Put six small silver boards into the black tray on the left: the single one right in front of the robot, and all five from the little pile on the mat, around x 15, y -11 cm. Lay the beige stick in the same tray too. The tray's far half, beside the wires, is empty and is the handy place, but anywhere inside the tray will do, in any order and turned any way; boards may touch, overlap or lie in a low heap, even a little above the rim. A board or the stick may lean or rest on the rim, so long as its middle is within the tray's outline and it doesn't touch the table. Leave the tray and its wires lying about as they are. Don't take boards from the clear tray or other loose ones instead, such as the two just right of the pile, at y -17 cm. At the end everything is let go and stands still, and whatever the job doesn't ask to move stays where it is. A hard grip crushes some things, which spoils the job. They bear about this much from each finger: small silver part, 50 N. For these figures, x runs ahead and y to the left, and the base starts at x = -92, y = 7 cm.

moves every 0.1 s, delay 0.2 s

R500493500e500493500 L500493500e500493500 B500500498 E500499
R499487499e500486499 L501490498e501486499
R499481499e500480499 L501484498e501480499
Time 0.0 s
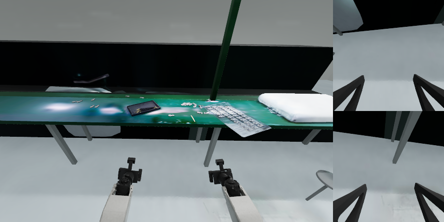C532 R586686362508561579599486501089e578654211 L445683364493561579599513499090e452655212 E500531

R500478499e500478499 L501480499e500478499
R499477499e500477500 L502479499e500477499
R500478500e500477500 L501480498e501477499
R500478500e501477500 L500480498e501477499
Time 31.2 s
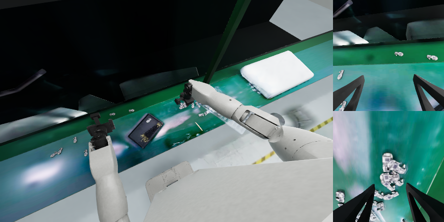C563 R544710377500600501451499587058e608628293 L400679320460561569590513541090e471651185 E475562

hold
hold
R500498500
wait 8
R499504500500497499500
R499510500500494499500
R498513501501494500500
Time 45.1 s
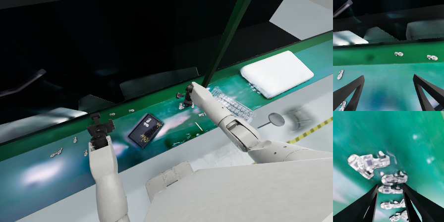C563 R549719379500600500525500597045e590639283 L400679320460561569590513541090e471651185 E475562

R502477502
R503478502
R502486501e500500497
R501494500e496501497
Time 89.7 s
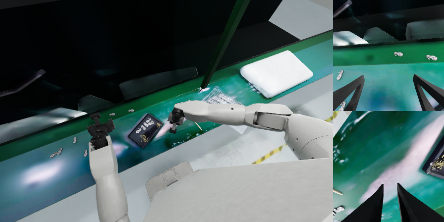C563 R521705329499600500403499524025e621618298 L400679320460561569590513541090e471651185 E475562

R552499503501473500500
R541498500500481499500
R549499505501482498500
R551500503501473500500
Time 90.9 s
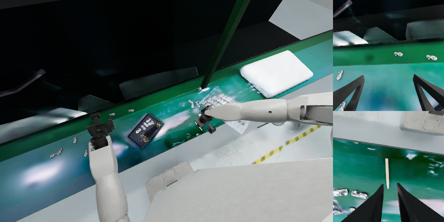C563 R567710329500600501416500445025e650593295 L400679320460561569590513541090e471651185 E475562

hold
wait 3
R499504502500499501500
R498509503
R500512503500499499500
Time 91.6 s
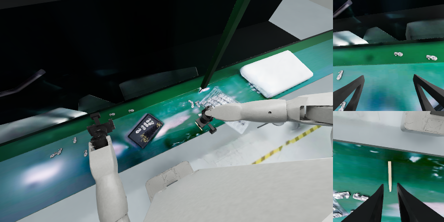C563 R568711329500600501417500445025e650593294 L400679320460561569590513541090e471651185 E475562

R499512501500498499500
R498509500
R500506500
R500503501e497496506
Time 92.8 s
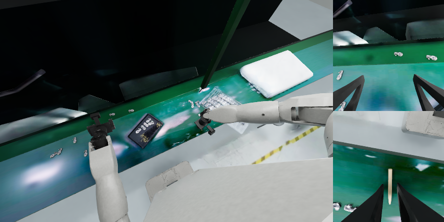C563 R568719329501600500418500442025e647596296 L400679320460561569590513541090e471651185 E475562

R499498503
R499499505501501501500
R499501504
R500502502
R499500501500500500495
R499500502500500500495
R499500502501500500490
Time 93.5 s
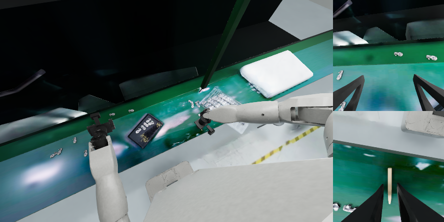C563 R568719329500600500418500443024e646597296 L400679320460561569590513541090e471651185 E475562

R498500501501501500490
R497500501500501501491
R496499500500500501494
R495499499500500502495
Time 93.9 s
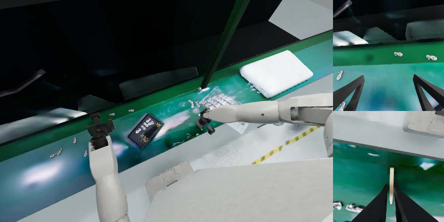C563 R569719330501600501418502443010e646597296 L400679320460561569590513541090e471651185 E475562

R494499498500500502495
R495499498499500502495
R495499499500501501495
R495496499500500501505
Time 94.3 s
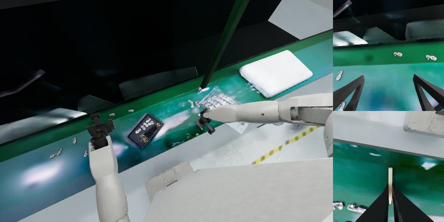C563 R569719331501600501418502443006e646597296 L400679320460561569590513541090e471651185 E475562

R495493499
R496485500e503488506
R501479499e506483506
R502475505
R506475510
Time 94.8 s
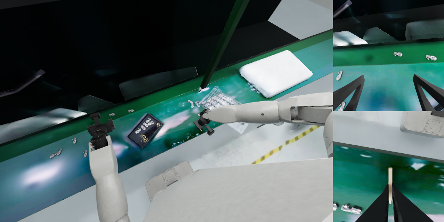C563 R566718327499600499418499443006e646596296 L400679320460561569590513541090e471651185 E475562

R506485506
R505494501
R505498500
R504498500
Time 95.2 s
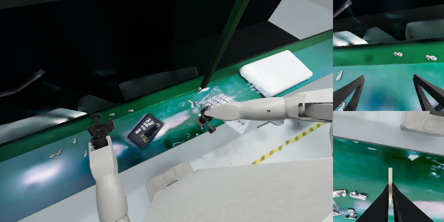C563 R567711330499600501418500443006e649591297 L400679320460561569590513541090e471651185 E475562

R503498500
R504497501
R503498501
R502498500
hold
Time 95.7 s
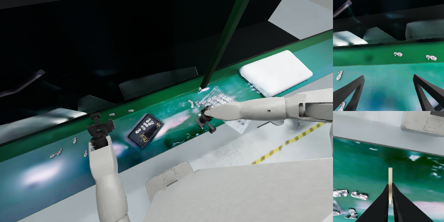C563 R567711330499600501418500443006e649591297 L400679320460561569590513541090e471651185 E475562

hold
R494494500500502500500
R488490499500503500500
R473488498500509501500
R462488498500515501500
R445489495500520502500
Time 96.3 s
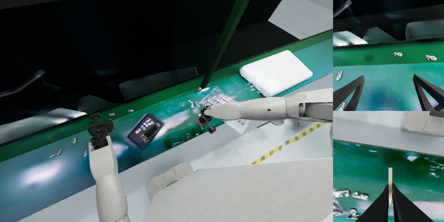C563 R566708329502600500414502449006e647593298 L400679320460561569590513541090e471651185 E475562

R437491492500523502500
R429493491500525502500
R428494491499526502500
R452497492499516502500
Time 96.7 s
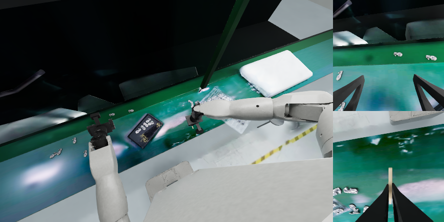C563 R547705329501600501403502476006e639600300 L400679320460561569590513541090e471651185 E475562

R455499492500515502500
R474500497500513500500
R463500497500516500500
R467498495500512501500
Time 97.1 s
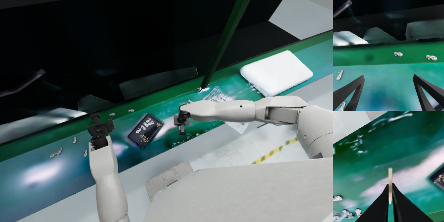C563 R527703327500600501400500502006e626610302 L400679320460561569590513541090e471651185 E475562

R456499494500515501500
R466499493499512501500
R460500497499516500500
R466499495499513501500
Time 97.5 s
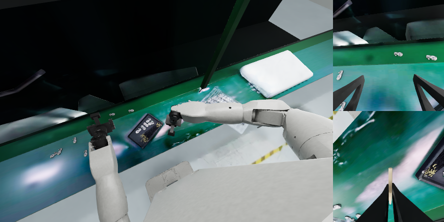C563 R514703326500600501403500523006e615617302 L400679320460561569590513541090e471651185 E475562

R459501496500516501500
R466501494500513501500
R461503495500516500500
R467501495500513500500
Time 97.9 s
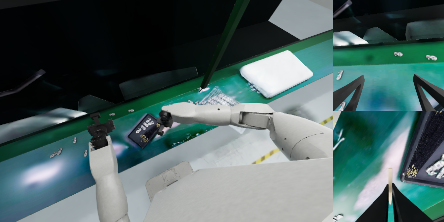C563 R500704325500600501410499543006e604624301 L400679320460561569590513541090e471651185 E475562

R460503496500515501500
R466502495500512501500
R461505496500516500500
R467503495500513500500
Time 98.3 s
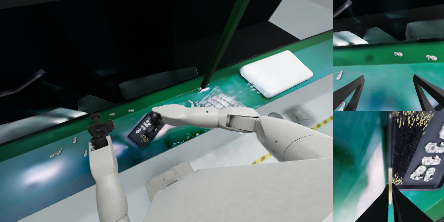C563 R486705324500600501422499562006e589629298 L400679320460561569590513541090e471651185 E475562

R459507495500513501500
R451510493500513501500
R456516496500508500500
R462517493e457506482
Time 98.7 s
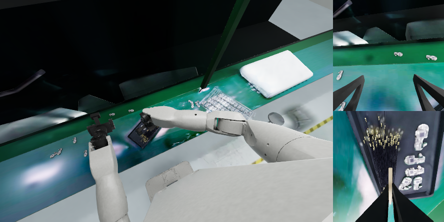C563 R474708322500600501434500575006e577633294 L400679320460561569590513541090e471651185 E475562

R478515495e473505485
R489513498
R500508499500501500514
R503504501500501500507
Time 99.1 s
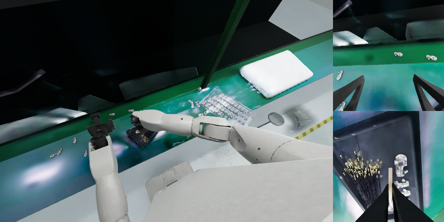C563 R460714320499600500436499577006e562635289 L400679320460561569590513541090e471651185 E475562

hold
R500499502
R500498502
R499498501
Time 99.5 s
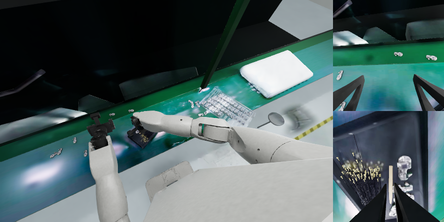C563 R461716320500600500437500578014e562636288 L400679320460561569590513541090e471651185 E475562

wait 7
R500491500
R500483500
R500470501
R500462503
R498456506501500500540
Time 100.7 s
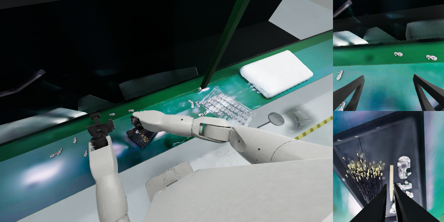C563 R461713319499600499437500578013e563635289 L400679320460561569590513541090e471651185 E475562

R497455506501500500540
R498463505501500500533
R499472504501499500514
R501486501501499499505e501498502
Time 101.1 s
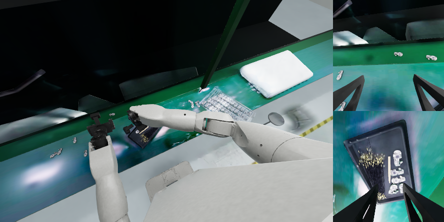C563 R460697320499600499438500578050e565632294 L400679320460561569590513541090e471651185 E475562

R502496500e500500497
R501502496
R501501497
hold
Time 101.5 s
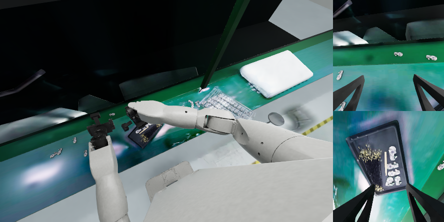C563 R460691322499600501437499578059e565631297 L400679320460561569590513541090e471651185 E475562

hold
hold
hold
hold
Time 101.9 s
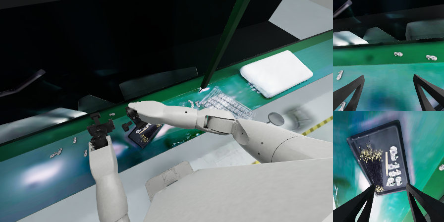C563 R460691322500600501437499578059e566631296 L400679320460561569590513541090e471651185 E475562

hold
hold
hold
hold
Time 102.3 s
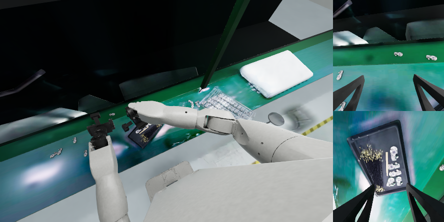C563 R460691322500600501437499578059e566631296 L400679320460561569590513541090e471651185 E475562

hold
hold
hold
hold
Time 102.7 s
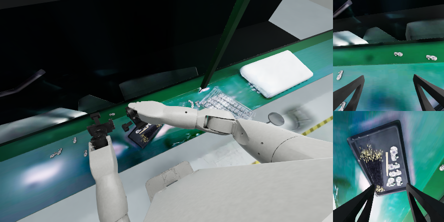C563 R460691322500600501437499578059e566631296 L400679320460561569590513541090e471651185 E475562

done
